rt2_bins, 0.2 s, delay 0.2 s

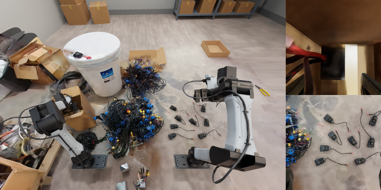R 275 -366 514, 49 -1 -87, 1 -100 1, 98. L 389 580 219, 46 26 -85, 41 -91 -5, 61. Camera -112 -26 1025, 62 1 -78, 0 -100 -1

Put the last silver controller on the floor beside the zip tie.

0 128 128 128 128 128 128 0 126 127 105 125 132 129 96
